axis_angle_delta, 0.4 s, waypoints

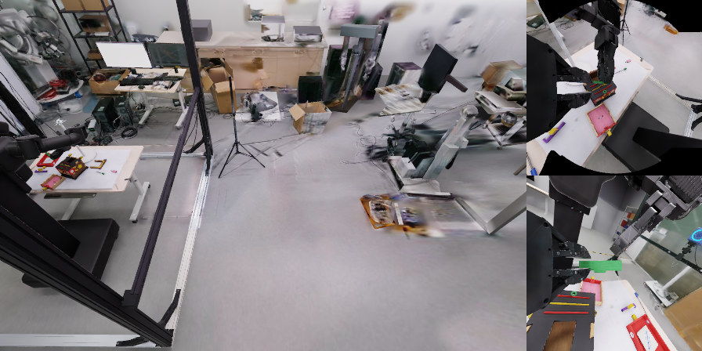R 310 13 242, -60 69 -41, 62 8 -78, 25. L 307 83 300, 6 -47 -88, -61 68 -40, 24. Camera -1253 -1711 1713, 67 -1 -74, -2 -100 0

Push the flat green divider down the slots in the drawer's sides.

right position: -0.1 0.9 0.4; rotation: -0.09 0.49 -0.86 2.5; gripper: 0.0
left position: 1.1 -0.6 0.6; rotation: 0.12 -0.21 -0.97 2.8; gripper: 2.3
